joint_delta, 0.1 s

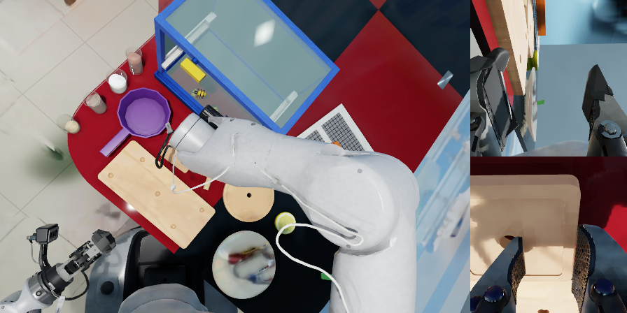R joints -157 92 120 -85 135 35 -8, 380 -60 38, 0 0 -100, -61 -79 0, 32. L joints 125 -84 -98 -89 -17 -45 -66, 174 145 58, 62 -79 1, -1 0 100, 46. Camera 297 3 846, 10 -22 -97, -2 -97 22

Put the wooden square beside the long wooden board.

R539512532421586475420485 L500500500500500500500501
